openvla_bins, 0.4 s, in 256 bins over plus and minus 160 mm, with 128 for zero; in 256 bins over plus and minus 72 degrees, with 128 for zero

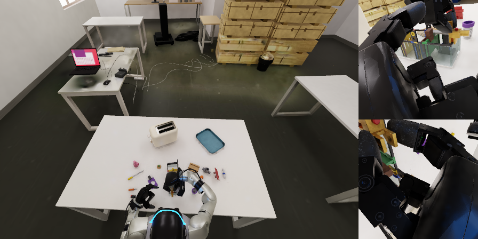R -48 451 930, 2 83 55, -99 9 -8, 17, tips 6 74 129, 4 98 125, -40 44 61. L -143 460 861, 93 -1 -36, -13 91 -39, 88, tips -10 -32 131, -11 -137 134, -41 -42 56. Camera 1088, 0 -67 -74

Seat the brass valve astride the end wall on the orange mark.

128 131 131 128 128 128 0 128 128 128 128 128 128 128 128 128 128 128 128 128 128 128 255 128 128 128 128 128 128 128 128 128
